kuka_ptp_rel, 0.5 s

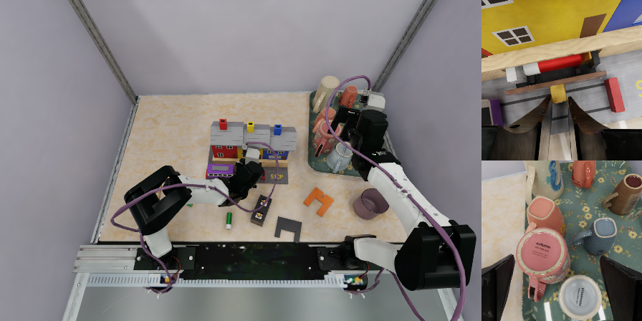R joints 3 70 48 2 14 9, 401 -319 213, 92 -19 -33, -22 -97 -8, 89. L joints -54 103 47 15 -32 -25, 311 17 28, 80 -20 -56, -25 -97 0, 15. Camera -110 21 863, 50 3 -87, 0 -100 -3

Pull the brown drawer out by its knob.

L: PTP_REL {A1 -6.54, A2 -4.68, A3 -5.11, A4 -2.93, A5 -4.46, A6 -5.68}
L: GRIP(0.0)
